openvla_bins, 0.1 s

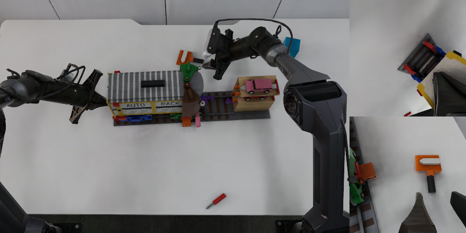R 111 -190 934, -54 4 84, 26 -94 21, 46. L -208 -45 842, 56 12 82, 50 -84 -22, 0. Camera 845, -1 -38 -92

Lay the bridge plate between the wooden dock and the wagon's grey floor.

128 128 128 128 128 128 119 128 128 128 128 128 128 0
